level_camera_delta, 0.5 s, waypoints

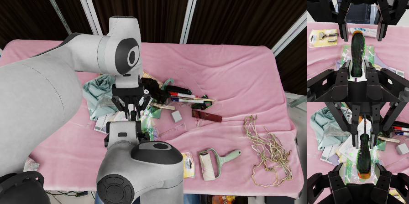R -73 669 144, -3 86 51, 100 1 5, 60. L -65 680 212, 3 82 -58, -100 1 -5, 25. Camera 859, 1 93 36, 100 -1 0

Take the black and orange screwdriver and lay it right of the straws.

R504501498499501499499 L496497505500499501475
